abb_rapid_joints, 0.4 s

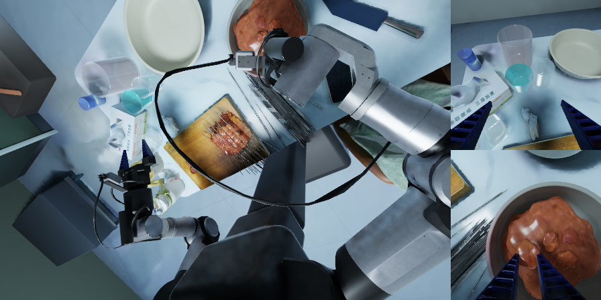R joints -38 -73 41 -94 -88 54 -122, 417 -286 108, 28 38 -88, 80 -59 -1, 27. L joints -9 9 8 -139 14 83 93, 443 230 240, 83 -10 -56, -13 -99 -2, 103. Camera 392 -399 787, -19 51 -84, -60 -74 -32
T_ROB_R: MoveAbsJ [-37.5,-73.1,41.4,-94.0,-87.9,53.8,-121.9], vmax, fine, tool0;
T_ROB_R: g_MoveTo 26.8;
T_ROB_L: MoveAbsJ [-8.7,8.6,8.4,-138.7,13.6,83.5,93.0], vmax, fine, tool0;
T_ROB_L: g_MoveTo 103.4;

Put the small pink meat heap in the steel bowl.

T_ROB_R: MoveAbsJ [-36.2,-71.3,41.2,-88.3,-89.7,52.7,-127.8], vmax, fine, tool0;
T_ROB_R: g_MoveTo 0.0;
